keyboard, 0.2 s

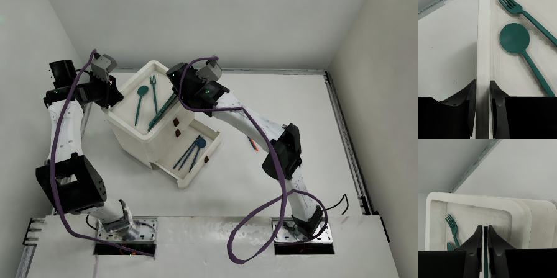R -83 692 612, -11 50 86, 65 69 -32, 4. L -295 697 575, 48 51 71, 83 -1 -56, 16. Camera 964, 2 87 50, 100 -2 0

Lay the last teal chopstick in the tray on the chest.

R> z11 L> x16
